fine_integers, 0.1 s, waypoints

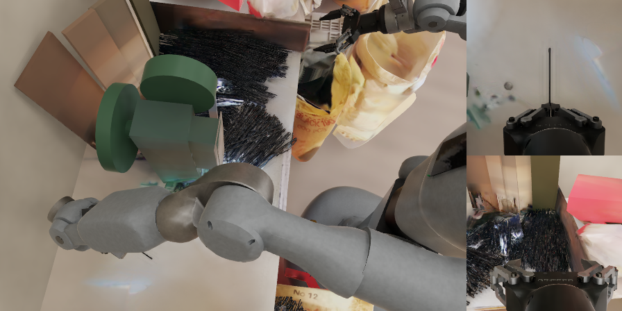R 423 -340 208, 80 21 -57, 26 -97 1, 102. L 625 393 50, 3 0 -100, 6 100 0, 3. Camera 312 339 1023, 16 -29 -94, -87 -48 0
42265,-33997,20776,-26637,-3635,-13975,10180,62522,39316,5004,911,31145,65,322

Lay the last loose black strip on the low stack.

42265,-33997,20775,-26637,-3635,-13975,10180,58650,37138,5426,924,31213,-35,0
